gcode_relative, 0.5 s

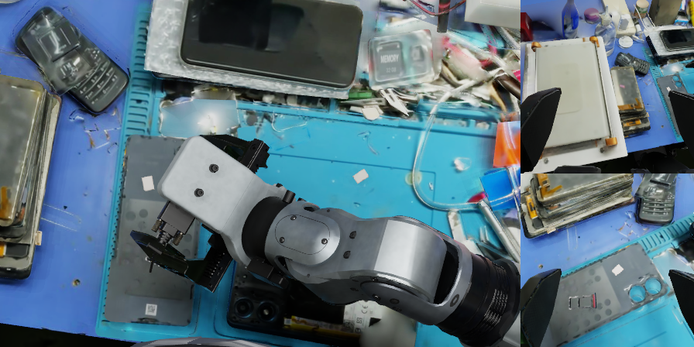R 204 59 71, 29 71 -64, 86 -49 -15, 82. L 150 288 272, 77 -27 -58, -32 -95 2, 82. Camera 147 -5 860, 9 -1 -100, 2 -100 1

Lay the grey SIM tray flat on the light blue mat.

T1 G91 G1 X-29.1 Y3.6 Z-29.6 A-9.3 B-2.0 C4.9 S81.8
